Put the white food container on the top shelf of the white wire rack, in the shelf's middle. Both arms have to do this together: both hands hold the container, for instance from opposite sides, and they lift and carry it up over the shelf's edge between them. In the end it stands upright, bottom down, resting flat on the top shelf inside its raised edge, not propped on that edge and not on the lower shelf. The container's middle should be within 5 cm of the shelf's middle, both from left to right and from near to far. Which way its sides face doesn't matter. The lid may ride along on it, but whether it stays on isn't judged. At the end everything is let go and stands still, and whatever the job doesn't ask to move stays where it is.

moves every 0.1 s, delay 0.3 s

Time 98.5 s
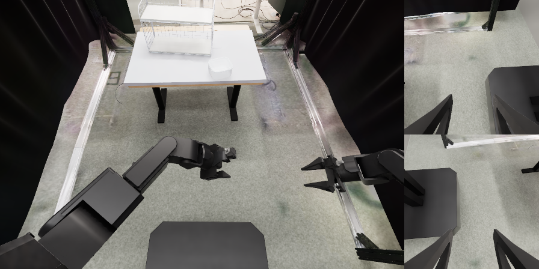C560 R585647296427568506508500600052e631568237 L523645304573568496492503400051e431599257

L502506493
L502505494
R500499502 L502503496
R500498502
hold
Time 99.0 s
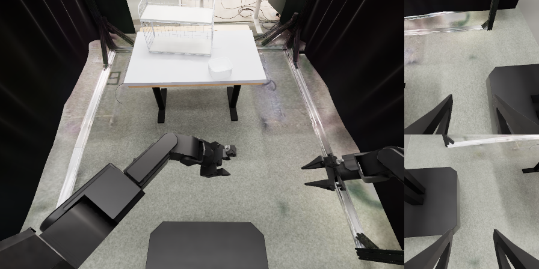C560 R585648296427568506508500600052e631567238 L523646303573568495492501400051e432598259

hold
B505502499
B510503499
B514504499
B518505499
B520506498
B520506498
B520506498
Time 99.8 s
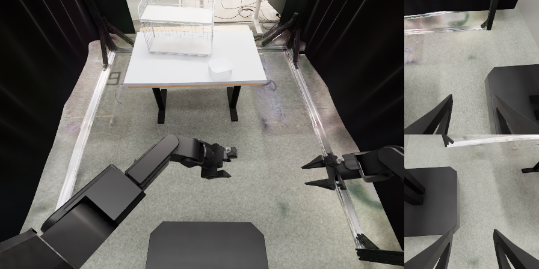C560 R586647296427568506508500600052e631567239 L524646302573568495492501400051e432599259

B520506499
B520506499
B520506499
B520506499
B520506499
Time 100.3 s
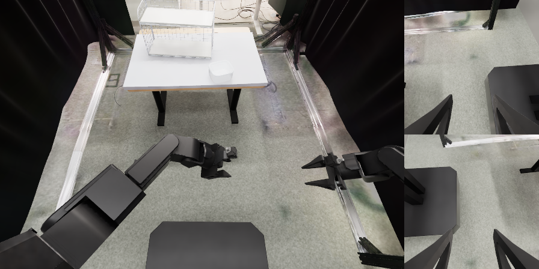C560 R586647296427568506508500600052e631567238 L524646302573568495492501400051e432599259

B520506499
B521506498
B521507498
B521507498
B520507499
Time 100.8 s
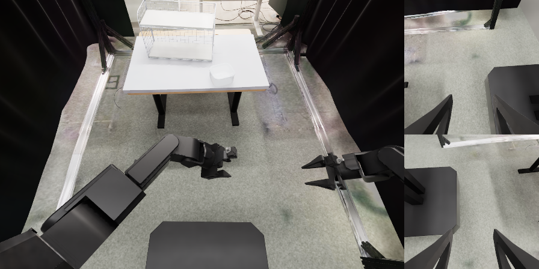C560 R586647296427568506508500600052e631567239 L524646302573568495492501400051e432599259

B520506499
B520506499
B520506498
B520506498
B520506498
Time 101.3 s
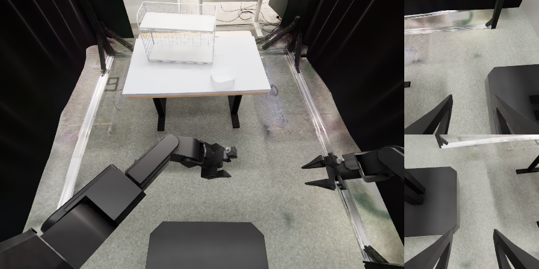C560 R586647296427568506508500600052e631567238 L524646302573568495492501400051e432599259

B520506499
B520506499
B520506499
B520506499
B520506498
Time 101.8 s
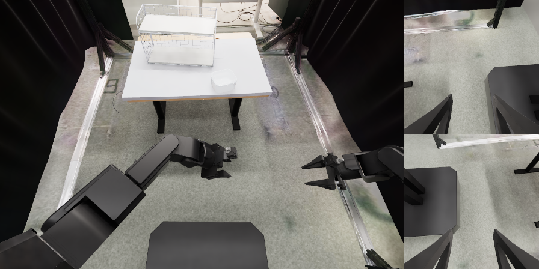C560 R586647296427568506508500600052e631567238 L524646302573568495492501400051e432599259

B520506498
B520506499
B520506499
B520507499
B520507499
